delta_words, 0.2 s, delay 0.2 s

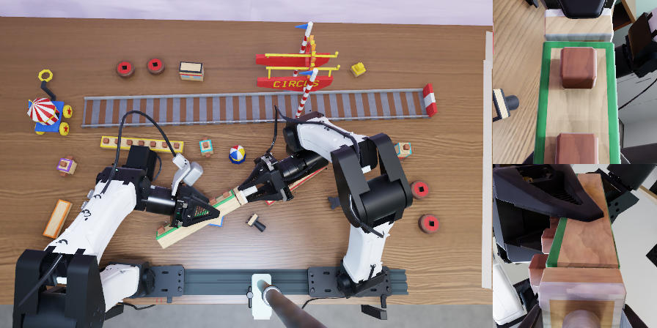R 17 747 151, -89 7 -46, 41 58 -70, 30. L -55 758 115, 94 31 -13, 19 -81 -56, 31. Camera 912, 2 96 28, 100 -2 0

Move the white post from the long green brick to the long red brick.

R right 15 down 3 away 7 ccw 4 tipright 5 close 30 L left 7 up 2 near 2 tipnear 4 cw 4 tipleft 3 close 31
